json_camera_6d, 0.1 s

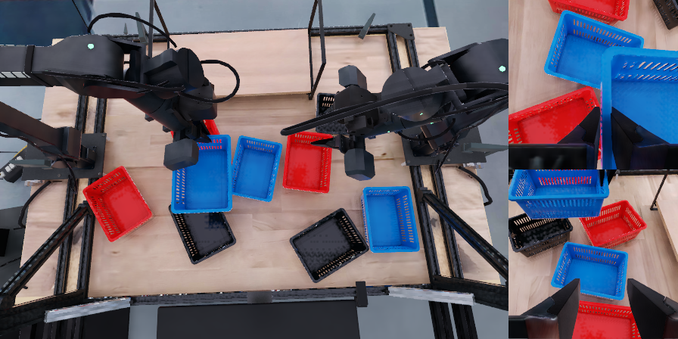R 116 -66 526, -75 15 65, 1 -97 24, 34. L -99 -65 590, 46 35 81, 4 91 -42, 5. Camera 765, -1 -25 -97
{"right": {"position": [0.116, -0.066, 0.526], "rotation": [-0.663, -0.190, -0.724, 0.013, -0.970, 0.243], "gripper": 0.034}, "left": {"position": [-0.099, -0.065, 0.590], "rotation": [0.885, -0.227, -0.406, 0.041, 0.907, -0.419], "gripper": 0.005}}

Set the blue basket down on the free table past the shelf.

{"right": {"position": [0.102, -0.065, 0.522], "rotation": [-0.727, -0.143, -0.671, 0.011, -0.980, 0.197], "gripper": 0.034}, "left": {"position": [-0.080, -0.092, 0.594], "rotation": [0.882, -0.214, -0.420, 0.035, 0.918, -0.394], "gripper": 0.000}}
